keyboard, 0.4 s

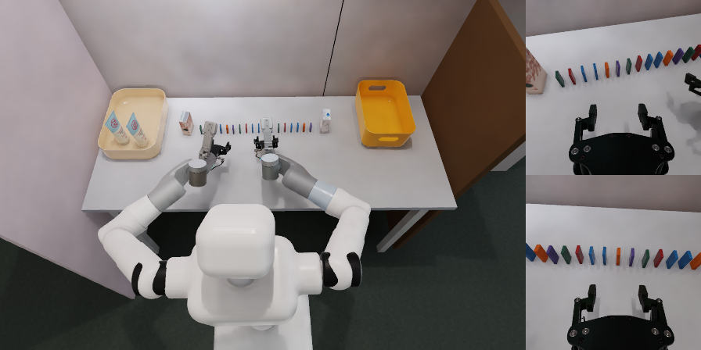R 2 1096 807, -6 50 87, 100 0 7, 59. L -183 1066 763, 18 50 85, 98 0 -21, 58. Camera 1184, -1 87 50, 100 1 0

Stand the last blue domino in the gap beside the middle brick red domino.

R> d27 r14 s19 q4
